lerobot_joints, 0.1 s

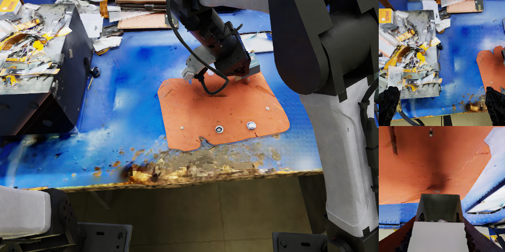R joints 34 129 103 -69 32 -72, 389 -77 55, 22 -49 -85, 95 31 7, 37. L joints 13 76 100 -84 7 10, 275 273 318, 49 -1 -87, 0 -100 1, 94. Camera -82 -3 545, 53 6 -85, 6 -100 -3
{"right_j1.pos": 33.8, "right_j2.pos": 129.0, "right_j3.pos": 102.6, "right_j4.pos": -69.3, "right_j5.pos": 31.7, "right_j6.pos": -72.1, "right_grip.pos": 40, "left_j1.pos": 12.5, "left_j2.pos": 76.5, "left_j3.pos": 99.9, "left_j4.pos": -84.1, "left_j5.pos": 6.8, "left_j6.pos": 9.9, "left_grip.pos": 100}

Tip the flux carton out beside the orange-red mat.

{"right_j1.pos": 35.2, "right_j2.pos": 129.0, "right_j3.pos": 98.4, "right_j4.pos": -73.1, "right_j5.pos": 38.2, "right_j6.pos": -68.5, "right_grip.pos": 37, "left_j1.pos": 12.5, "left_j2.pos": 76.5, "left_j3.pos": 99.9, "left_j4.pos": -84.1, "left_j5.pos": 6.8, "left_j6.pos": 9.9, "left_grip.pos": 100}
